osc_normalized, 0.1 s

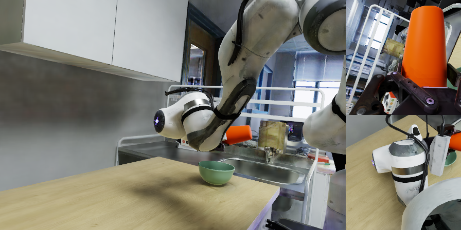R 403 -148 201, -28 -95 -16, -34 25 -91, 77. Camera 81 736 307, 55 -84 -4, -83 -55 8

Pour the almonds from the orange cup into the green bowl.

[0.032, 0.057, 0.005, -0.011, -0.110, 0.012, 0.15]
